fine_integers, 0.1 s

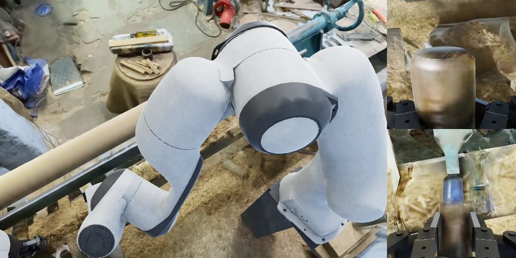R 297 194 24, 43 -9 -90, -19 -98 1, 25. L 277 440 95, 0 0 -100, 11 99 0, 0. Camera 30 78 865, 37 -23 -90, -54 -84 -1
29691,19421,2365,30009,-2810,6973,2519,27727,43985,9470,1763,31356,5,41

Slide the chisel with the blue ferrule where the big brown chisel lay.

29691,19423,2365,30044,-2823,6980,28,27714,44016,9446,1769,31369,29,0
